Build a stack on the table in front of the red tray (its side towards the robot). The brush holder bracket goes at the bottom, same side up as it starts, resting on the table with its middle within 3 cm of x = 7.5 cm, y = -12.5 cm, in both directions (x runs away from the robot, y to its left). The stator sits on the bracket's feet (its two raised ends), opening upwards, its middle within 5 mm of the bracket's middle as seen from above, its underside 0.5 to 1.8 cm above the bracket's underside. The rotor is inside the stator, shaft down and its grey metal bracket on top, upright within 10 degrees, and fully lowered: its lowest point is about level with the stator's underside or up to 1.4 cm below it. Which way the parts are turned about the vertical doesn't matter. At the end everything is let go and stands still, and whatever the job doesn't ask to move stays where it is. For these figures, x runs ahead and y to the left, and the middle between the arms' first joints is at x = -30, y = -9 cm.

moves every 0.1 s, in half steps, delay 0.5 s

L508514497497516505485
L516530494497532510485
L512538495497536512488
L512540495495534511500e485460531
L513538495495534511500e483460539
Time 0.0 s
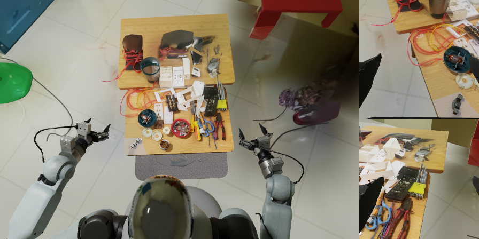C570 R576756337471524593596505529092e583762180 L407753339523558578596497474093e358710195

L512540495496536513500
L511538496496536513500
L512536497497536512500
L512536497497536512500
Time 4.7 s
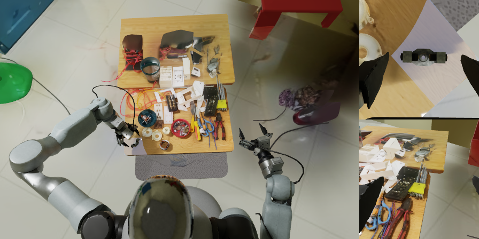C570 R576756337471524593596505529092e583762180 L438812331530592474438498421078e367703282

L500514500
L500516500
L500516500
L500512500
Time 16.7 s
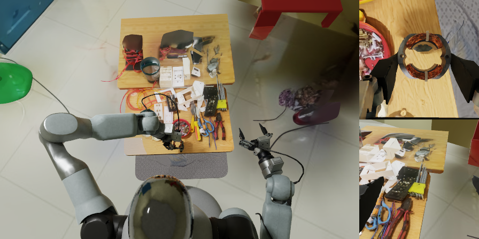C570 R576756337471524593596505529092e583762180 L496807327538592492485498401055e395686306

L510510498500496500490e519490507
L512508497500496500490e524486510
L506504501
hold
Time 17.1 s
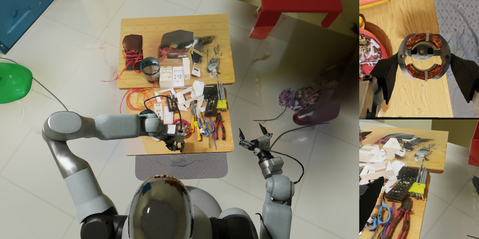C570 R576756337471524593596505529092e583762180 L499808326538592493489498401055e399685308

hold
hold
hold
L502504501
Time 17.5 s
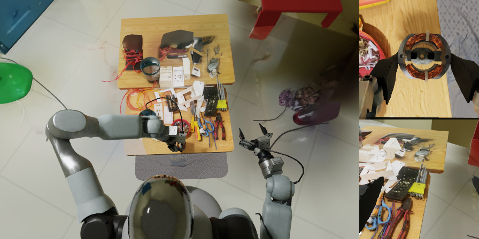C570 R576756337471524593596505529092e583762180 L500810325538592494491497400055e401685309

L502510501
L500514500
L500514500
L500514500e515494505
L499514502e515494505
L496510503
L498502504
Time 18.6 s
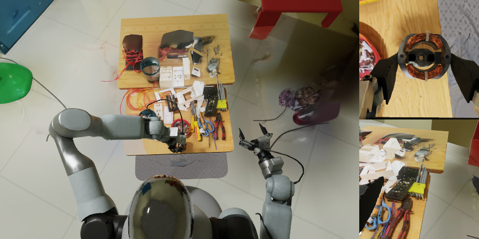C570 R576756337471524593596505529092e583762180 L501814326538592494491498400055e404685310

L500502500500500500519
L500500500500500500517
L500500500500500500508
hold
hold
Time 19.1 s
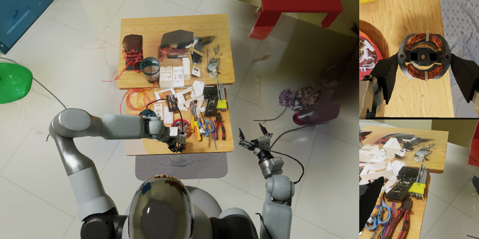C570 R576756337471524593596505529092e583762180 L501814326538592494491498400055e404685310

hold
hold
L498470499501500503500
L497440501502502505500
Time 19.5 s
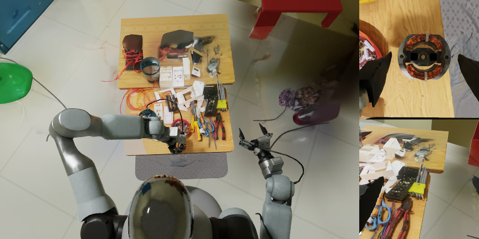C570 R576756337471524593596505529092e583762180 L501814326538592494491498400073e404684310

L482424518506512514500
L462432533510518525500
L449458546515520529500e559410489
L442482552515518529500e567424490
L457498533508510520500
L459500534508510520500
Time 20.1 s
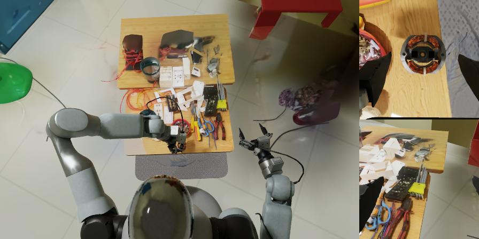C570 R576756337471524593596505529092e583762180 L499805326533594494488498401073e406677309

L447502541509516527500
L461498534508510520500
L460498536509510518500
L447500541510516525500
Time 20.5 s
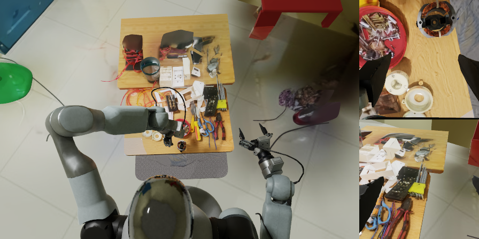C570 R576756337471524593596505529092e583762180 L490799335516599500476504403073e415664307

L462498533506512519500
L461498534507510517500
L446500543510514525500e525498503
L460500532508510520500e513504504
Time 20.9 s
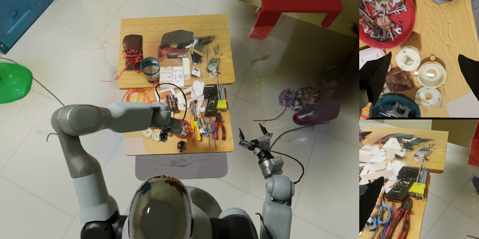C570 R576756337471524593596505529092e583762180 L481799341501600505466505406073e422660307

L466500528507510517500
L462500528506512519500
L460500532508512520500
L477498520505506512500e495512506
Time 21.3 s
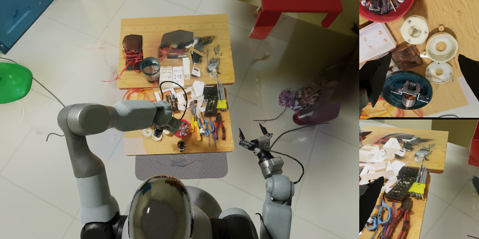C570 R576756337471524593596505529092e583762180 L472799348485598512456504410073e428658306

L481498515503504508500e485516508
L482502514503504508500
L481500515505506509500
L484500510503504508500
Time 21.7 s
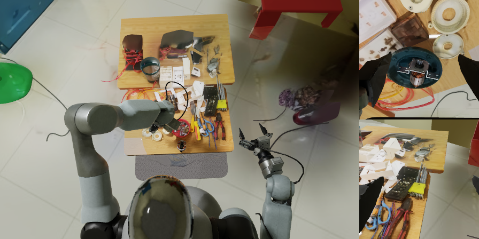C570 R576756337471524593596505529092e583762180 L465799354475595518448503414073e432659307

L485500508501504507500e488512505
L487500509502504505500e483516507
L489502508503502504500
L491500509502502505500
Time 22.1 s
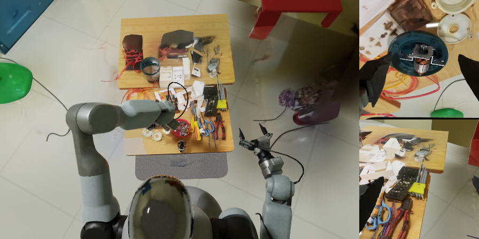C570 R576756337471524593596505529092e583762180 L462799357470593522445502416073e432660308

L492500507502502505500
L494500504e489508504
L496500500e485508504
hold
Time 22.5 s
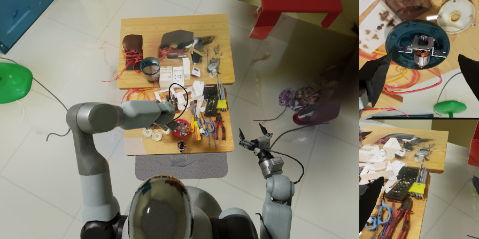C570 R576756337471524593596505529092e583762180 L459799359466591525443501418073e431662309

hold
hold
hold
hold
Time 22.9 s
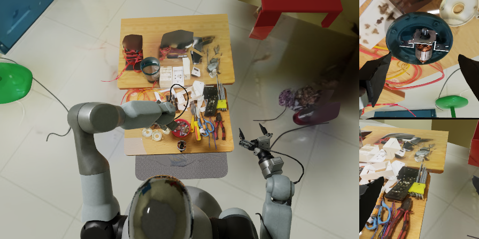C570 R576756337471524593596505529092e583762180 L458799360464590526442500419073e431662309

L499522502500500500460
L496540503500500500460
L495538502499500502460
L493528505501500503473
L496524509502500501485e486532511
L494526504502500501493e481532511
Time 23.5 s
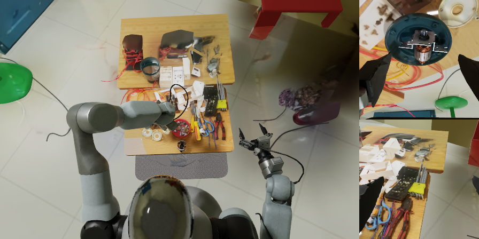C570 R576756337471524593596505529092e583762180 L458800360465590526442500419066e431664310

L497522501
L501516503
L499512506
L498514504
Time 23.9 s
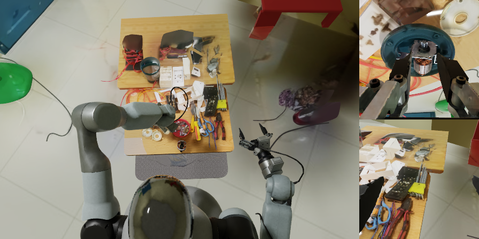C570 R576756337471524593596505529092e583762180 L457807360464589526441500419022e431669312

L498514504
L496514503e488522505
L496508505e487516505
L498506499
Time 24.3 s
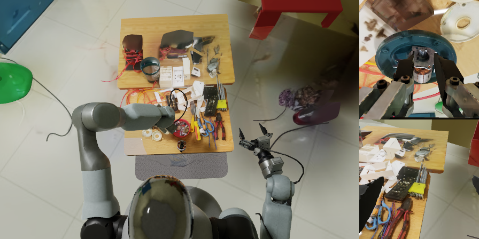C570 R576756337471524593596505529092e583762180 L457811360464590526442500419021e429673314

hold
hold
hold
hold
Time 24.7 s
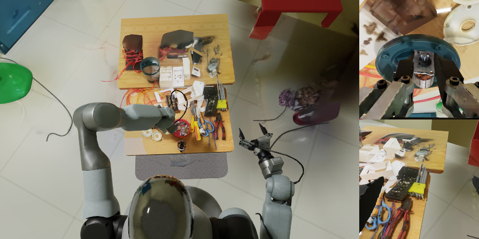C570 R576756337471524593596505529092e583762180 L456813361464589526441500419020e429675314

L499500502500500500479
L500500500500500500479
L500500500500500500486
L500500500500500500492
L500500500500500500492
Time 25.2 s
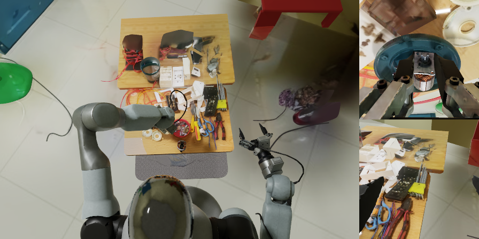C570 R576756337471524593596505529092e583762180 L456813361464589526442500419020e428676314

L500500500500500500492
L500478500498498495492
L500458500497496492492
L506434496494490479492
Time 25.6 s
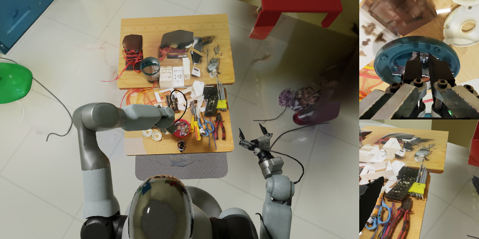C570 R576756337471524593596505529092e583762180 L456813361464589526442500419008e427675314

L514428485492488471492
L515442478492486467492
L521462470490486466492
L522478464488486465492
L524482465489486463492
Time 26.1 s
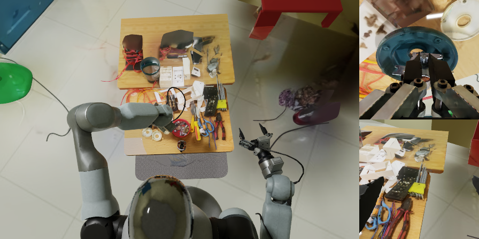C570 R576756337471524593596505529092e583762180 L457807360470593522445502417008e421672311

L525484463489484463492e433504465
L524486465488484465492e437508465
L521486466490486466492
L521488466490484466492
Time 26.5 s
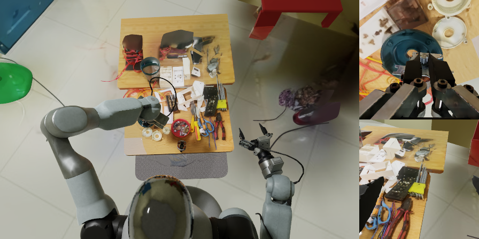C570 R576756337471524593596505529092e583762180 L459798354491599513455507411008e404668305

L524488460488486465492
L526486461489486463492
L522486464489484463492
L523486462488484465492
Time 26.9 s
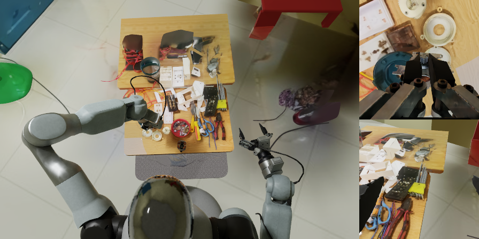C570 R576756337471524593596505529092e583762180 L463796348512599505466509406008e391671299

L525486463488486465492
L525486463489486463492
L513492477494490479492
L512492479494492484492
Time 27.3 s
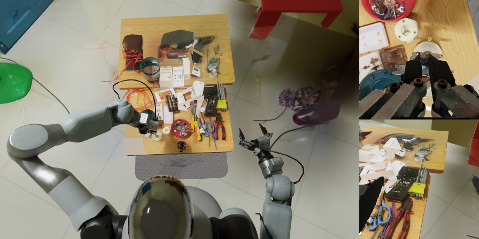C570 R576756337471524593596505529092e583762180 L467794340537593500479508403008e378678290

L518488477494492479492
L513492477493490479492
L509496486495494487492
L508496488496496489492
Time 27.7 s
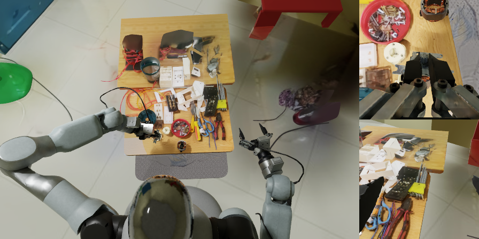C570 R576756337471524593596505529092e583762180 L471792333557582498491504400008e368685282

L510492489497496488492
L509494486497496488492
L508494488496494489492
L509494486495494488492
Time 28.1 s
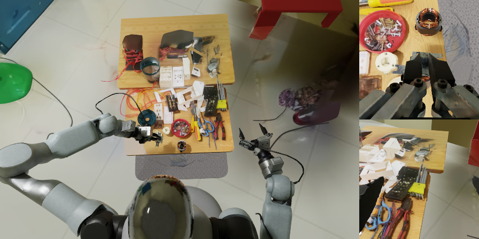C570 R576756337471524593596505529092e583762180 L474791329568573499498500400008e364689277

L509494486495496487492
L506496492499498493492
hold
hold
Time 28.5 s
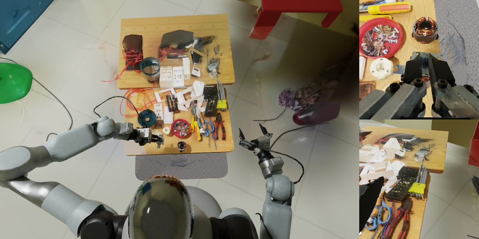C570 R576756337471524593596505529092e583762180 L475790327574568500501498400008e362692274

hold
hold
hold
hold
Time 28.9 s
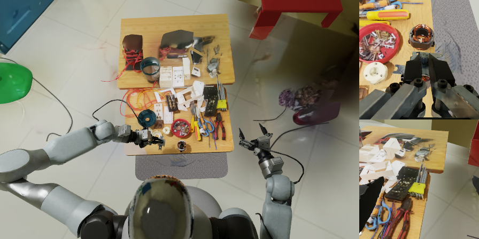C570 R576756337471524593596505529092e583762180 L476790325577564500503496400008e361693273

hold
L530498501500500491492
L559498502499500479492
L563500499499500479492
L561502503501498480492
L564498505502500479492
L557502501498500481492
L542510505498500486492
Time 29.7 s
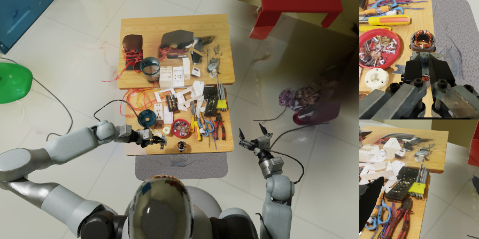C570 R576756337471524593596505529092e583762180 L480789326580560500503497400008e362694275

L534512503501500489492
L528514502500500491492
L523510502500500491492
L513506504
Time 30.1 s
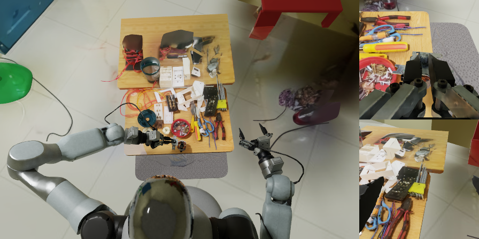C570 R576756337471524593596505529092e583762180 L495789326589546500502496400008e367700283

L505510504
L503510504
L504514502
L504514502
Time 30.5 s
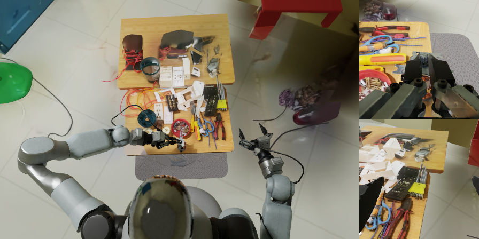C570 R576756337471524593596505529092e583762180 L500791326592540500502496400008e371704287

L502514501
L502512501e513496515
L502508501e512492512
L500504500
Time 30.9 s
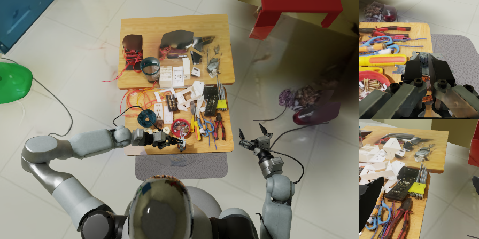C570 R576756337471524593596505529092e583762180 L501793326592539500502496400008e372706289

hold
hold
hold
hold
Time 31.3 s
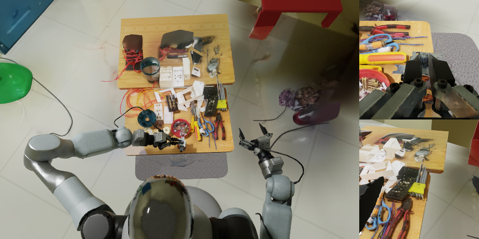C570 R576756337471524593596505529092e583762180 L502795326592538500502496400008e373706291

hold
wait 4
L498504499
L496508498
L498512499
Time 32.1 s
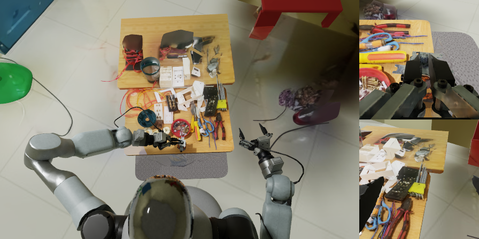C570 R576756337471524593596505529092e583762180 L502795326592539500502496400008e374706291

L498514499
L500512500
L498514499
L501514498
L500514500
L500512500e511498510
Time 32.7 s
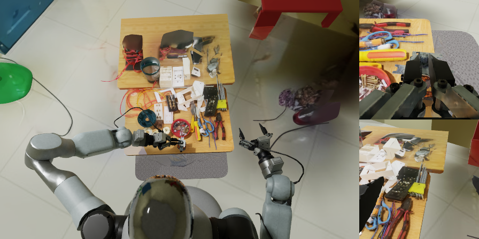C570 R576756337471524593596505529092e583762180 L501797326592539500502496400008e374707291

L498512499e511498510
L498512499
L499512502
L500514500
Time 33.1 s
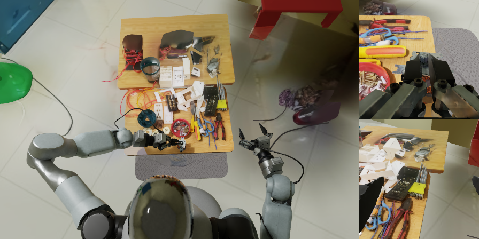C570 R576756337471524593596505529092e583762180 L501800326592539500502496400008e375708292

L501514498
L500500500
L500500500500500500492
L502494501
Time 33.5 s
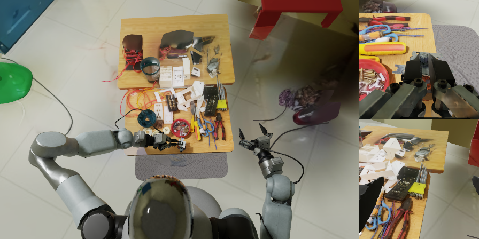C570 R576756337471524593596505529092e583762180 L501802326592539500502496400008e377708294

hold
hold
hold
hold
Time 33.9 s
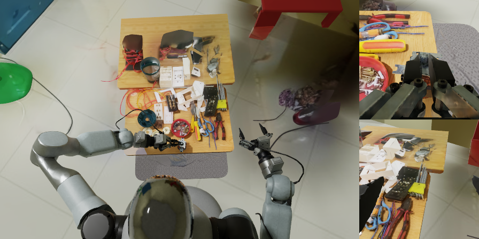C570 R576756337471524593596505529092e583762180 L502803326592539500502496400008e377709294

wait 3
L500474500
L500448500
L502456501
L504482497
L500500496
L500502496
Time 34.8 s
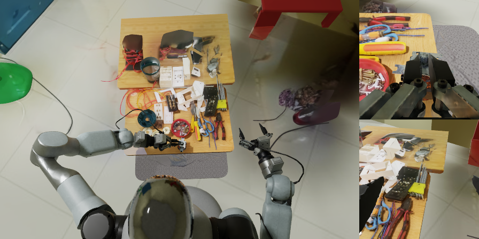C570 R576756337471524593596505529092e583762180 L502802326592538500502496400008e377708294

hold
hold
hold
hold
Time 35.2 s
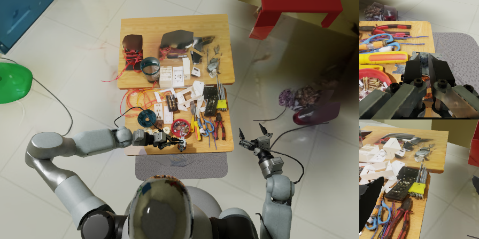C570 R576756337471524593596505529092e583762180 L502796327593538501502497400008e375705292

hold
L499506502
L497510501
L497510501
L499512502
L499512502
L499512502
L501512503
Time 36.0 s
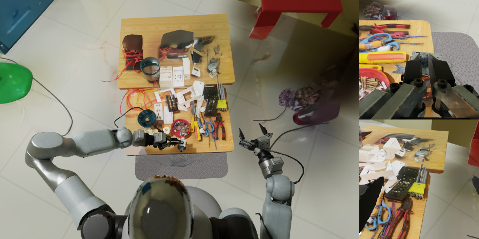C570 R576756337471524593596505529092e583762180 L502797326593538500502496400008e375706292

L502512501
L500510500
L499510502
L501514503
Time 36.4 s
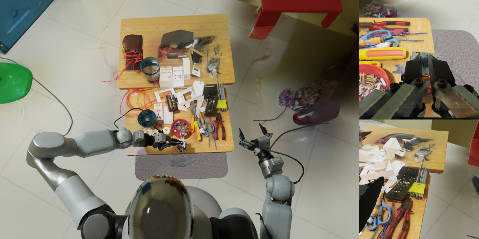C570 R576756337471524593596505529092e583762180 L501799326593538500502496400008e376707293

L501512503
L499512502
L499512502
L500512500
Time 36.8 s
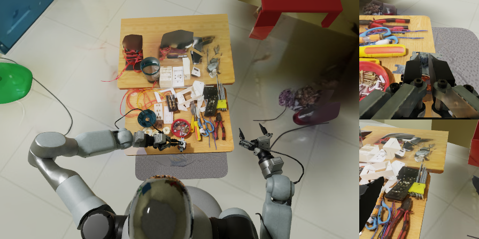C570 R576756337471524593596505529092e583762180 L501800326593538500502496400008e376708293

L502506501
hold
L500500500
hold
